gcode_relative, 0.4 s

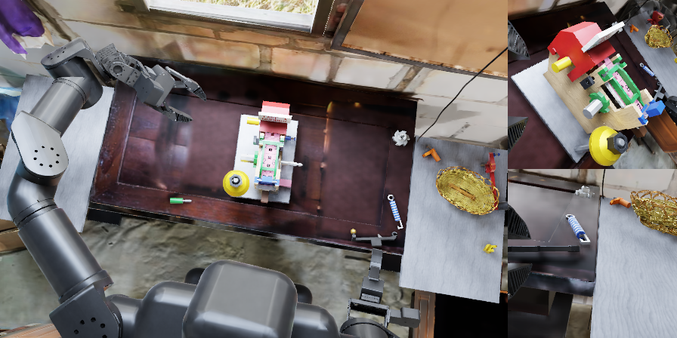R 218 -344 45, 84 -16 -51, -53 -16 -83, 24. L 498 198 250, -11 -72 -68, -81 46 -36, 56. Camera 148 -8 1376, 19 3 -98, 16 -99 0

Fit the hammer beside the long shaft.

T1 G91 G1 X18.1 Y-2.8 Z-10.7 A0.0 B0.0 C0.0 S22.1
T2 G91 G1 X0.0 Y0.0 Z0.0 A0.0 B0.0 C0.0 S55.3
